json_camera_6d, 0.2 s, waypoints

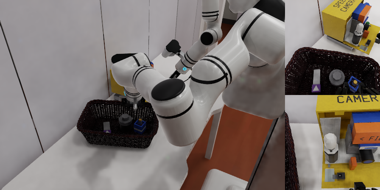R 92 -30 1137, -48 56 68, 44 -52 73, 0. L -32 40 910, -4 32 95, 100 -4 5, 25. Camera 731, 0 -81 -58
{"right": {"position": [0.092, -0.030, 1.137], "rotation": [-0.763, -0.647, -0.002, 0.439, -0.520, 0.733], "gripper": 0.000}, "left": {"position": [-0.032, 0.040, 0.910], "rotation": [-0.059, -0.946, 0.319, 0.998, -0.044, 0.053], "gripper": 0.025}}

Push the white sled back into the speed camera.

{"right": {"position": [0.089, -0.030, 1.136], "rotation": [-0.760, -0.650, -0.001, 0.442, -0.519, 0.732], "gripper": 0.000}, "left": {"position": [-0.032, 0.040, 0.910], "rotation": [-0.059, -0.946, 0.319, 0.998, -0.044, 0.053], "gripper": 0.025}}
